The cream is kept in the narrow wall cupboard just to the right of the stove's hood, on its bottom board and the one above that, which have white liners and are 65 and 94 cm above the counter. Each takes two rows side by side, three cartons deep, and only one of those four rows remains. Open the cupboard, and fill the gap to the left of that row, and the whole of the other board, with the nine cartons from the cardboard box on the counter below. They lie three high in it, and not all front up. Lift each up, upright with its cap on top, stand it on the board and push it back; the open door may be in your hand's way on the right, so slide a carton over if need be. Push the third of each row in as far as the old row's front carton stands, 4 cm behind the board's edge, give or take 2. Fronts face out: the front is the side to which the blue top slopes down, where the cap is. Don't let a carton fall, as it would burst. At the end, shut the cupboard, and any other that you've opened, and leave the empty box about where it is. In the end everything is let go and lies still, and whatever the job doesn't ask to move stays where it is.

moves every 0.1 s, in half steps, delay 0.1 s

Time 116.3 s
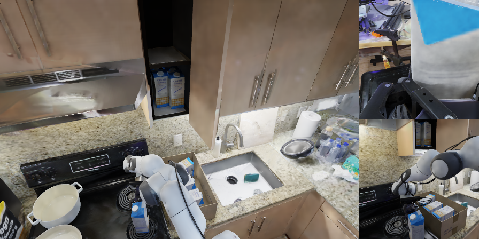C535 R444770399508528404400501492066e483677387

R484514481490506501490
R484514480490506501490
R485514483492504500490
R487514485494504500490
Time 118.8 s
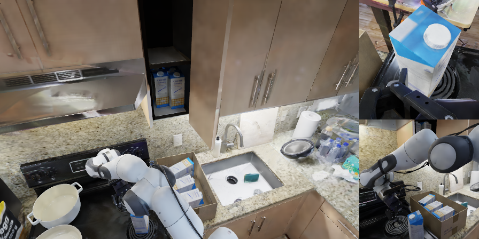C535 R433755406558559443427505431086e469668371

R487500489495444491500
R485500490495444491500
R481500491495444491500
R478500489495444491500
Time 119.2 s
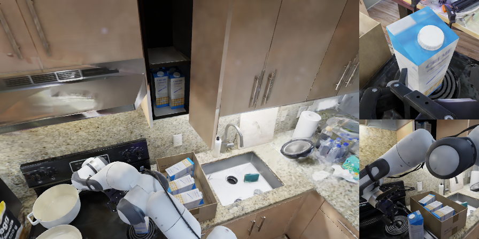C535 R430755403573555460449505414086e464670365

R476500490495444489500
R474498489493444490500
R470498488492446488500
R468498488492446488500
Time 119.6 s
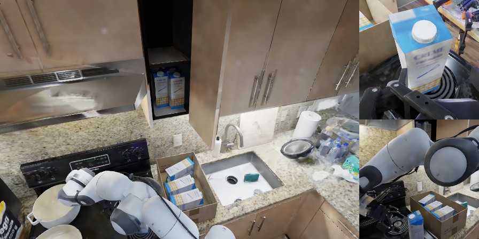C535 R426755400583551480475504403086e458673358

R464500489492446488500
R461500488492446486500
R472500495495460489500
R484500500498476492500
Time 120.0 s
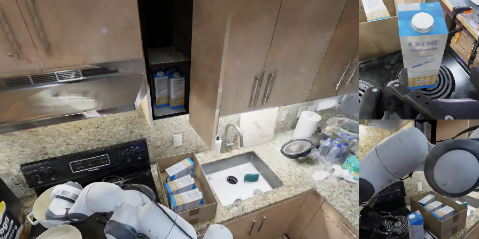C535 R420755396588547501501501400086e455675352

R496500507498490494500
R502498514
R504498515
R504498513
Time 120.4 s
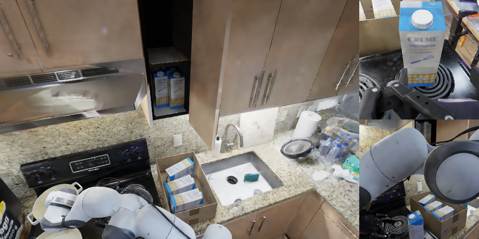C535 R420755396589546504504500400086e453676350

R503500510
R499500504
hold
hold
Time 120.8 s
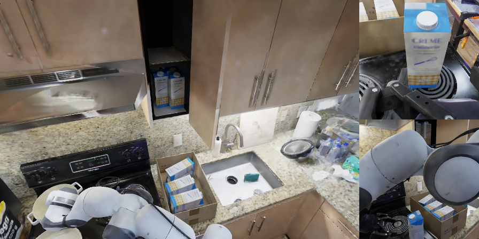C535 R420755397589545504505500400086e453677350

hold
hold
hold
hold
